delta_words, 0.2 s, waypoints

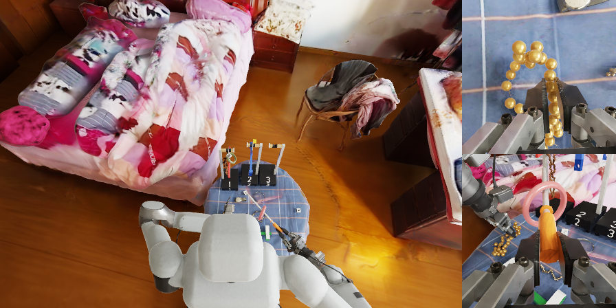R 217 1210 326, -62 25 75, 78 5 63, 18. L -24 1392 457, 2 90 44, 100 0 -5, 8. Camera 1442, -1 84 54, 100 1 0

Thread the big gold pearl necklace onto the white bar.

R right 0 tipaway 0 close 18 L left 5 up 45 away 1 tipaway 0 close 8
